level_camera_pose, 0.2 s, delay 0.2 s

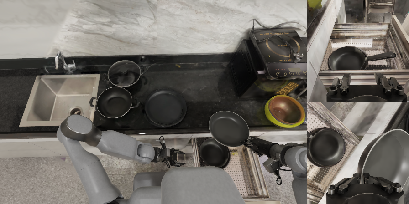R 455 912 229, -24 86 44, -59 -49 64, 7. L 174 1068 171, 77 64 1, 2 -1 -100, 51. Camera 1447, -1 89 46, 100 1 0
R614728307476586544441451564007 L544767293577564501502499400051

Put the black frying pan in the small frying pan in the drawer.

R616728301477587544443451567000 L544767293577564501502499400052
